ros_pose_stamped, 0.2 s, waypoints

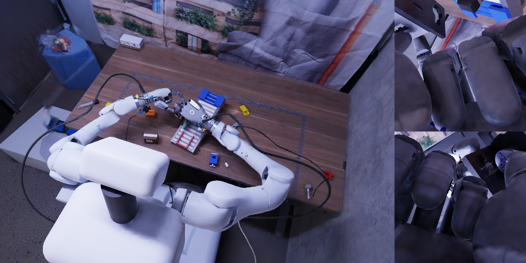R 523 96 174, 61 58 -55, -14 -60 -78, 14, tips -46 -152 236, -43 -172 236, -19 -135 143, 4 -133 146, 21 -137 140. L 521 97 176, -10 -80 -59, 99 -16 5, 38, tips -83 142 217, -83 192 217, -35 142 113, -14 142 110, 7 145 107. Camera -170 -242 1221, 48 18 -86, 34 -94 0
right_pose: {position: {x: 0.5226, y: 0.0965, z: 0.1739}, orientation: {x: -0.857, y: 0.200, z: -0.260, w: 0.397}}
right_gripper: {position: 0.0144}
right_thumb: {thumb_x: -0.0464, thumb_y: -0.1518, thumb_z: 0.2363}
right_index: {index_x: -0.0432, index_y: -0.1719, index_z: 0.2357}
right_middle: {middle_x: -0.0189, middle_y: -0.1355, middle_z: 0.1435}
right_ring: {ring_x: 0.0043, ring_y: -0.1326, ring_z: 0.1463}
right_little: {little_x: 0.0211, little_y: -0.1369, little_z: 0.1397}
left_pose: {position: {x: 0.5208, y: 0.0970, z: 0.1758}, orientation: {x: 0.686, y: 0.568, z: -0.330, w: 0.312}}
left_gripper: {position: 0.0377}
left_thumb: {thumb_x: -0.0831, thumb_y: 0.1425, thumb_z: 0.2168}
left_index: {index_x: -0.0834, index_y: 0.1920, index_z: 0.2175}
left_middle: {middle_x: -0.0351, middle_y: 0.1418, middle_z: 0.1135}
left_ring: {ring_x: -0.0139, ring_y: 0.1417, ring_z: 0.1096}
left_little: {little_x: 0.0071, little_y: 0.1450, little_z: 0.1071}

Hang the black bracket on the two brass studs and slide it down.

right_pose: {position: {x: 0.5182, y: 0.0932, z: 0.1772}, orientation: {x: -0.857, y: 0.199, z: -0.259, w: 0.398}}
right_gripper: {position: 0.0160}
right_thumb: {thumb_x: -0.0459, thumb_y: -0.1526, thumb_z: 0.2359}
right_index: {index_x: -0.0429, index_y: -0.1710, index_z: 0.2353}
right_middle: {middle_x: -0.0189, middle_y: -0.1354, middle_z: 0.1437}
left_pose: {position: {x: 0.5209, y: 0.0971, z: 0.1756}, orientation: {x: 0.686, y: 0.568, z: -0.330, w: 0.313}}
left_gripper: {position: 0.0000}
left_middle: {middle_x: -0.0351, middle_y: 0.1417, middle_z: 0.1136}
